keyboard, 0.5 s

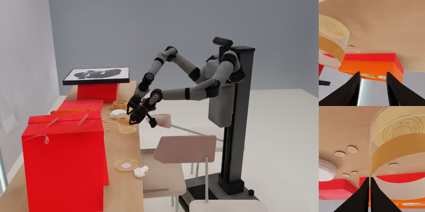R -194 708 1813, -49 87 7, -14 0 -99, 2. L -152 672 1590, -58 74 33, -32 16 -93, 35. Camera 804, 0 34 94, 100 0 0

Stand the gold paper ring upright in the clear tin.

R> d1 f1 s5 x1 L> z2
